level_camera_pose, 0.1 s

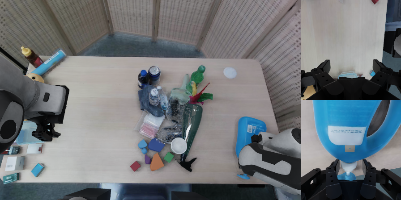R 441 816 4, -2 97 -23, 97 -4 -23, 46. L -275 555 143, 2 100 -2, -2 -2 -100, 85. Camera 854, 2 93 36, 100 -2 0
R610704251498597477597496477046 L431639286502600498498498400085

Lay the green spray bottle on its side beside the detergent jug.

R610701251498597477597496476046
